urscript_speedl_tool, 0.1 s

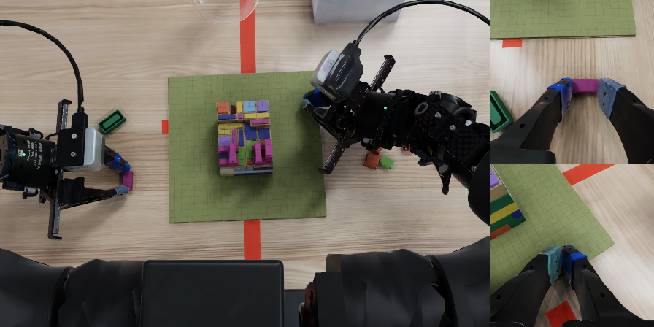R 66 836 334, -68 62 40, 51 0 86, 0. L -161 836 234, 77 63 0, 0 0 -100, 23. Camera 849, -1 96 29, 100 1 0

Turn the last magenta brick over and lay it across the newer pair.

speedl(in_tool([0.000, 0.000, 0.000, 0.00, 0.00, 0.00]), a=5) # right
rq_move(255) # right
speedl(in_tool([0.054, 0.004, -0.036, -0.01, -0.05, 0.02]), a=5) # left
rq_move(218) # left
